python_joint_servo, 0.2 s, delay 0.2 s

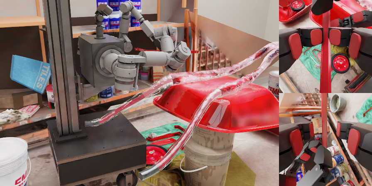R joints -8 100 39 -71 -130 -64 -75, 703 204 816, 51 72 -47, -28 -38 -88, 78. L joints -165 -87 107 -103 -47 125 -18, 662 238 815, 52 -41 -75, -62 -79 0, 2. Torso joints 178. Base. Head 0 38. Camera -346 -1512 1218, 38 86 -34, 91 -41 0
right.servo_j([-0.136, 1.752, 0.680, -1.240, -2.271, -1.122, -1.301])
right.gripper.move(0.078)
left.servo_j([-2.884, -1.516, 1.871, -1.791, -0.816, 2.181, -0.306])
left.gripper.move(0.002)
torso.move(0.178)
base.move(0.000, 0.000, 0.000)
head.move(0.000, 0.664)

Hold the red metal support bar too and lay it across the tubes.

right.servo_j([-0.119, 1.773, 0.656, -1.174, -2.245, -1.073, -1.330])
left.gripper.move(0.000)
head.move(0.000, 0.667)
